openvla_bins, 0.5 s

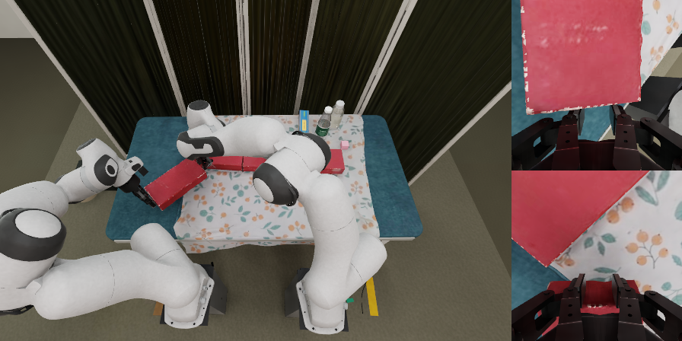R -239 -27 1176, -12 61 78, 69 62 -38, 31. L -428 127 1079, 37 65 66, 64 34 -69, 29. Camera 1103, 0 -52 -85

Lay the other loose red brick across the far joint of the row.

129 128 128 128 128 128 93 128 128 128 127 129 127 88
